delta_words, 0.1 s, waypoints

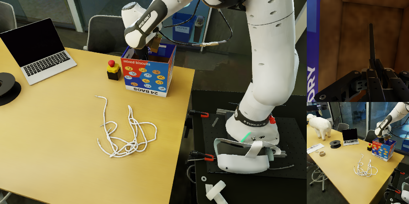R -37 749 837, 20 98 -4, -18 0 -98, 9. Camera 839, 0 78 62, 100 0 0

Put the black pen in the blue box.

R down 26 away 2 tipaway 1 tipleft 1 close 9
